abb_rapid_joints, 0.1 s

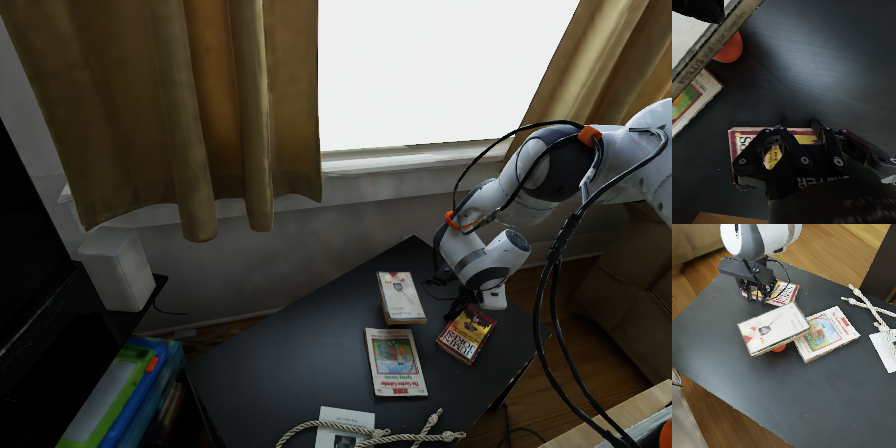R joints -16 79 1 -89 72 171 63, 529 -187 16, 20 10 -98, 48 -88 0, 48. Camera 30 433 872, 72 -32 -62, -36 -93 6
MoveAbsJ [-16.0,78.7,1.3,-89.1,71.8,171.3,62.7], vmax, fine, tool0;
g_MoveTo 48.2;

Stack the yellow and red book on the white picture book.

MoveAbsJ [-15.4,76.6,-0.1,-93.0,75.3,173.9,70.5], vmax, fine, tool0;
g_MoveTo 48.8;
